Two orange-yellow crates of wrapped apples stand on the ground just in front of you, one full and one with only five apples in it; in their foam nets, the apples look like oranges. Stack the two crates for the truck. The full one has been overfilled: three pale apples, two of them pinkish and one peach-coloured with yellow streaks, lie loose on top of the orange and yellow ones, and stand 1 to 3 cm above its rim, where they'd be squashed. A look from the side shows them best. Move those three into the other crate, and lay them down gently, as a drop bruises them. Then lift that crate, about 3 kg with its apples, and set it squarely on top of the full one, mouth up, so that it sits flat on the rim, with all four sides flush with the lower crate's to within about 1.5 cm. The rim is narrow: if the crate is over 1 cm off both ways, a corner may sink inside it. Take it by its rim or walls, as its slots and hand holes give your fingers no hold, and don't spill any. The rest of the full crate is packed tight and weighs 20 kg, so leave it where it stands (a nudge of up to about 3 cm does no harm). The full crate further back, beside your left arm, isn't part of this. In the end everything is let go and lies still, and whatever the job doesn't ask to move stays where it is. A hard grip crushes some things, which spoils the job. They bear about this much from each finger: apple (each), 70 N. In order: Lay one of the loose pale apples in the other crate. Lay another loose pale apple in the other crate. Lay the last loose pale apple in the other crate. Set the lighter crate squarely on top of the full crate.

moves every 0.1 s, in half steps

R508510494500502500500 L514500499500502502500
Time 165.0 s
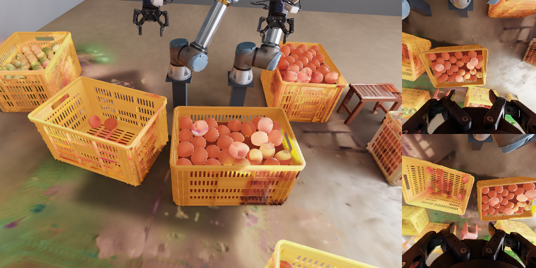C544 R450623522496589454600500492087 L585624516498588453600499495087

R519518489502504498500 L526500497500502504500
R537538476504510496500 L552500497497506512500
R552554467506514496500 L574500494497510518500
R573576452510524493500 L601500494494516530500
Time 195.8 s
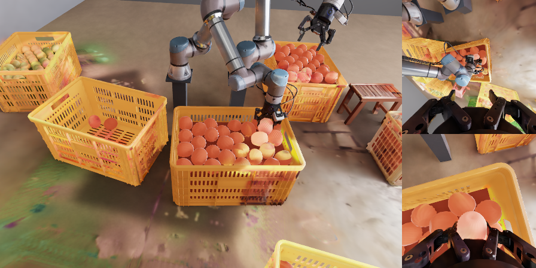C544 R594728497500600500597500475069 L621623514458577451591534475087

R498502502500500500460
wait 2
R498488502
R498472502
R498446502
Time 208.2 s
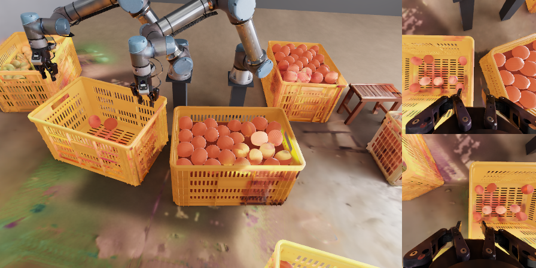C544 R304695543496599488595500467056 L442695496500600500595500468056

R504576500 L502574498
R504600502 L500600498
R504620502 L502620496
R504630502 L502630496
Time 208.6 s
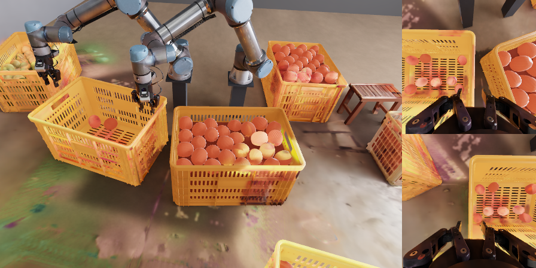C544 R304704543496599488595500467056 L442704496500600500595500468056

R504634502 L502634498500502500500
R504622502 L502620498
R502610500 L502608498
R502586500 L502584498
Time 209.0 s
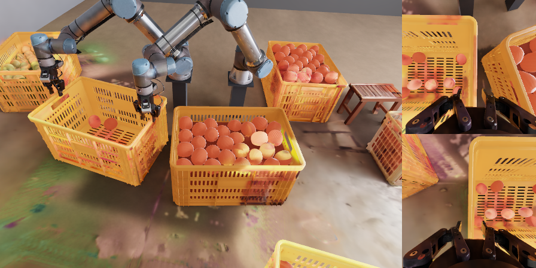C544 R305721543496599488595500467056 L442721496500600500594500467056

R502568500 L502566498
R502544500500500500460 L502542498500500500480
R502526500500500500460 L502526498500500500480
R502512500500500500460 L502512498500500500480
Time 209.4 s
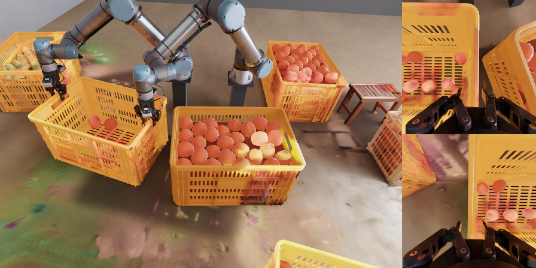C544 R305727543496599488595500467050 L442727496500600500594500467049

R502506500 L502504498
R502502500500500498460 L502500498500500500494
R502500500500500498471 L502496498
R502498500500500498484 L502494500
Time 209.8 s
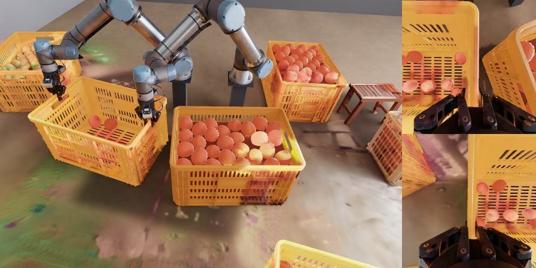C544 R305727543496599488595500467016 L442728496500600500594500467036

R500494500500500500484 L500494500
R500494500500500500487 L500494500
R500496500500500500487 L500494500
R500496500500500500487 L500494500
R500496500 L498494500
R500496500 L498494500
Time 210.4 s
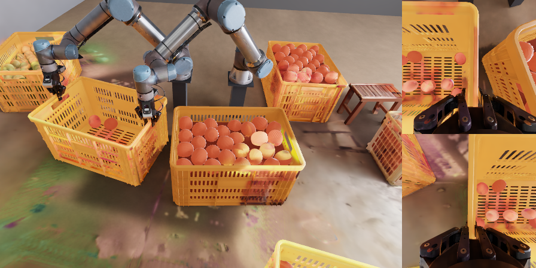C544 R305727544497599489595500467013 L442727496501600500594500467036

R500496500
R500496500
R500496500
R500496500
R500496500
R500496500
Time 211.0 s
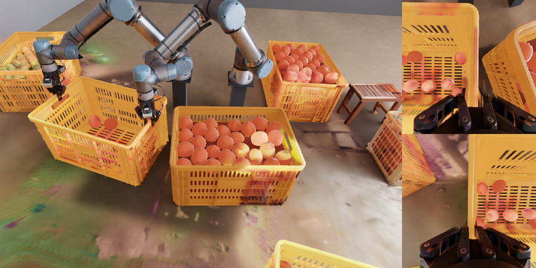C544 R305727544497599489594500467013 L442727495500600500594500467036

R500496500 L502502500500500500464
R500496500 L502502500500500500464
R500496500 L502502500500500500464
R500496500 L502500500
